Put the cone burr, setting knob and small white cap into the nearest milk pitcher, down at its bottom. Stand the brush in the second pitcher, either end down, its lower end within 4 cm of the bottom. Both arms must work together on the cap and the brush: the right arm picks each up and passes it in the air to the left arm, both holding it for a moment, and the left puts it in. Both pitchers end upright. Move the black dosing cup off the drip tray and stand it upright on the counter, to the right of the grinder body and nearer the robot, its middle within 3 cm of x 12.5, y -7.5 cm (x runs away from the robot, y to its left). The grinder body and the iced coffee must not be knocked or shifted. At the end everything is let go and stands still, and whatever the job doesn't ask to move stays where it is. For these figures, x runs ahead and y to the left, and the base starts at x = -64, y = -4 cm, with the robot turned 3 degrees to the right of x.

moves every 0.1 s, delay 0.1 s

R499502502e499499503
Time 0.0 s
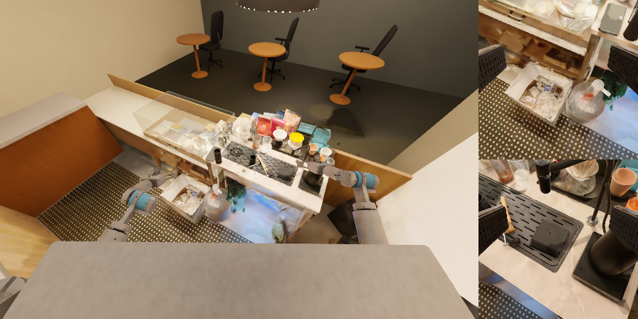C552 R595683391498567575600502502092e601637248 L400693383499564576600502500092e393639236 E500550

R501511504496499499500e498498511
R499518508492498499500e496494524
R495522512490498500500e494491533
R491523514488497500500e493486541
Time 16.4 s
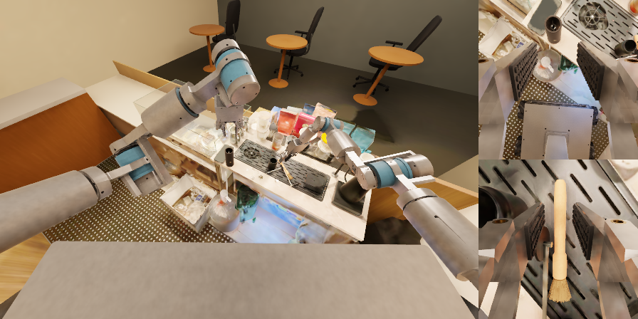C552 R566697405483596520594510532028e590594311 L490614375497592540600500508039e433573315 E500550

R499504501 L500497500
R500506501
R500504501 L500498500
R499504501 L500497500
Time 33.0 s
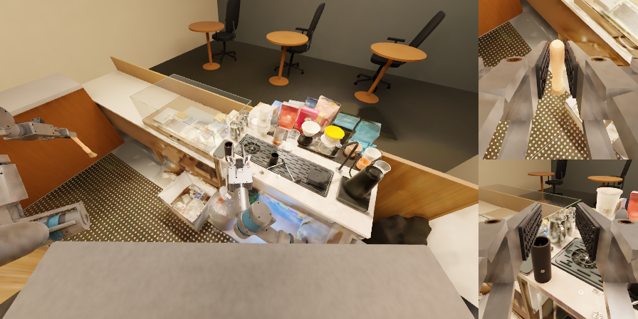C552 R504633371497519598600499504034e575635250 L315624383478571567595499532015e364613275 E500550

R567576501479505499500e533508486
R570572496480504500500e536507484
R570565491481503500500e538505483
R566554488483502501500e537503483
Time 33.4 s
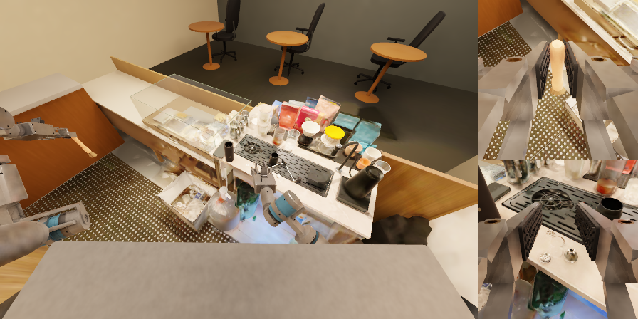C552 R532664371503548588600498498034e589638244 L315624383478571567595499532015e364613275 E500550

R559541488487502502500e534501484
R547529488490502502500e528500486
R536519491493501501500e522499490
R521509495497500501500e514499493
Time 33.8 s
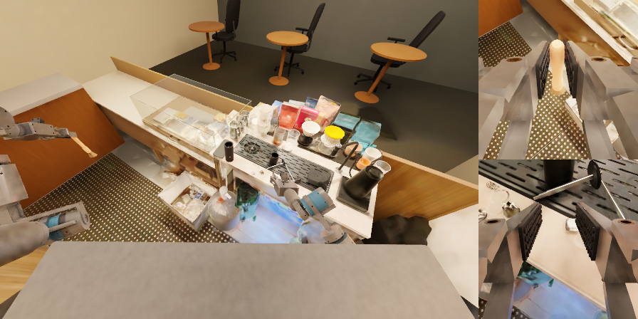C552 R554680366503563578600500496034e601639238 L315624383478571567595499532015e364613275 E500550

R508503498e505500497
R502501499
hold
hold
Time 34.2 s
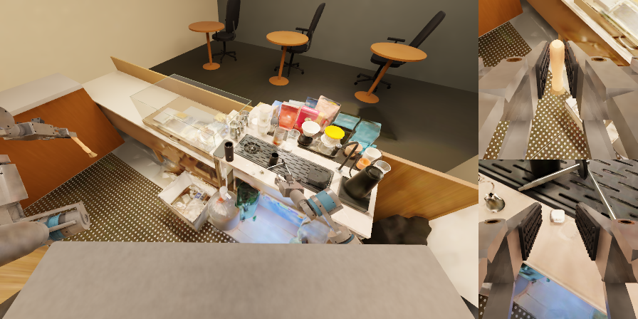C552 R558682364503564577600501496034e604638236 L315624383478571567595499532015e364613275 E500550

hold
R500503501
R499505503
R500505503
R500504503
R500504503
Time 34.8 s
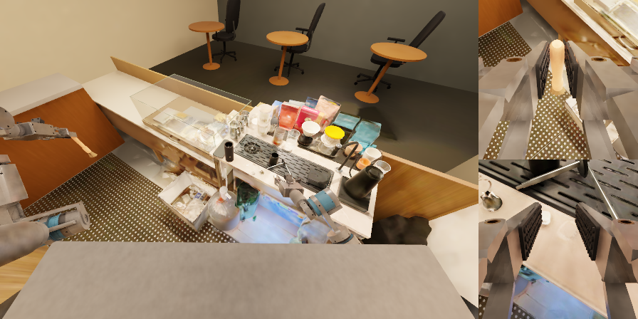C552 R559683365503564577600501496034e604638236 L315624383478571567595499532015e364613275 E500550

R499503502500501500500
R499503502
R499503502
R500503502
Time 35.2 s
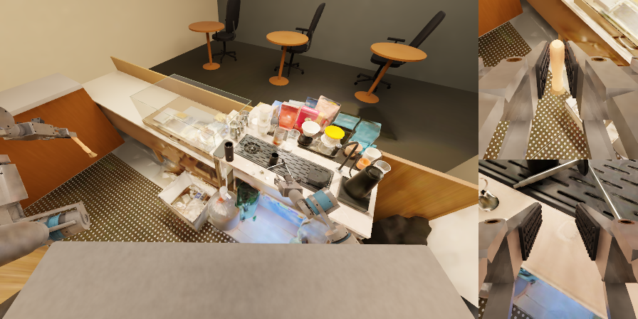C552 R559685366504564576600500495034e603639237 L315624383478571567595499532015e364613275 E500550

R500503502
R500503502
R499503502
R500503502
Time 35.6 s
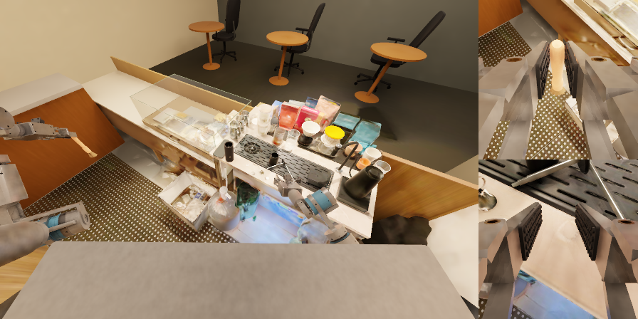C552 R559686367504564576600500495034e603639237 L315624383478571567595499532015e364613275 E500550

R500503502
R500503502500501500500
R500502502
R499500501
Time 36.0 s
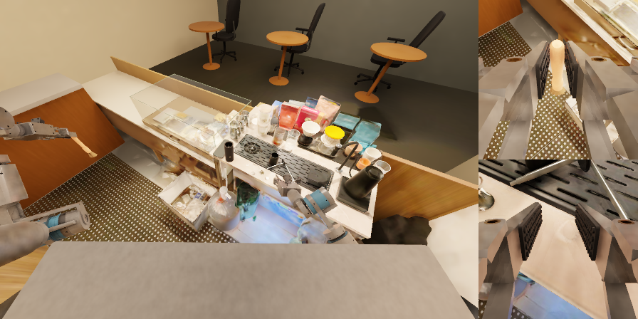C552 R559687368504564576600500494034e603639238 L315624383478571567595499532015e364613275 E500550

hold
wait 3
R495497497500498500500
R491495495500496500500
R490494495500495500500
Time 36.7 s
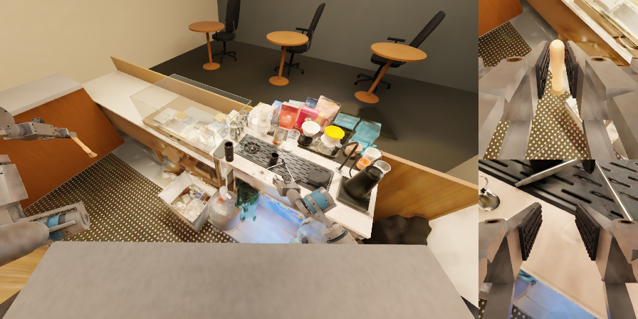C552 R557686368502564577600501496034e603639238 L315624383478571567595499532015e364613275 E500550

R490494495500495500500
R491495495499496500500
R492495496499497500500
R494496497500497500500
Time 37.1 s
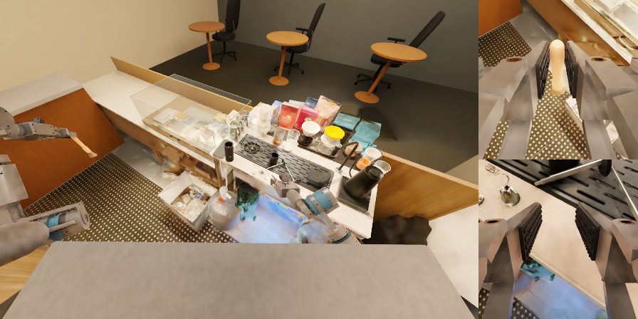C552 R552684365497565576600501503034e604638238 L315624383478571567595499532015e364613275 E500550

R494499497
R493500497500498500500
R494500497500497500500
R494499497500497500500
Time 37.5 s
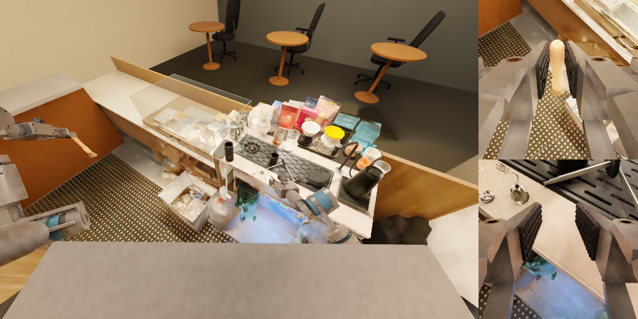C552 R550683364495565576600500507034e605638238 L315624383478571567595499532015e364613275 E500550

R495499498
R495500498500498500500
R496500498
R496500498
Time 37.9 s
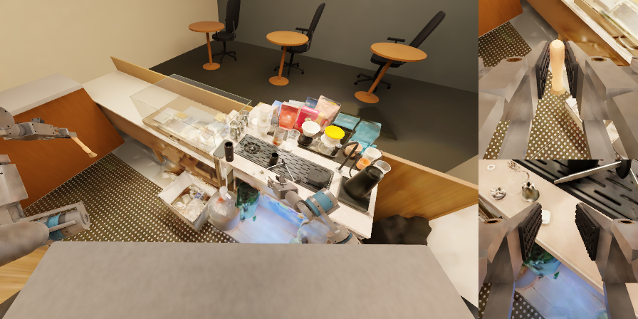C552 R547683363492565576599501510034e606638238 L315624383478571567595499532015e364613275 E500550

R496500499500499500500
R497500499500498500500
R497500499
R497500499500499500500
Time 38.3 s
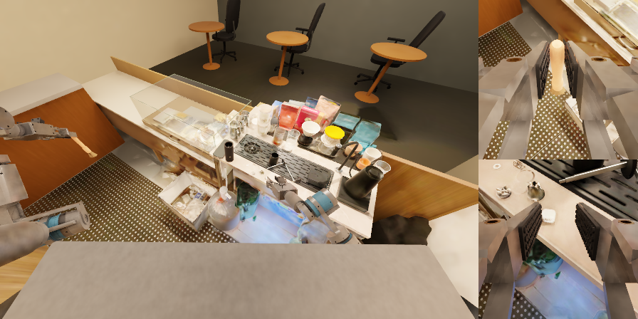C552 R546683362490565575599501512034e606638238 L315624383478571567595499532015e364613275 E500550

R497500498
R496499498500498500500
R496500499
R497500499
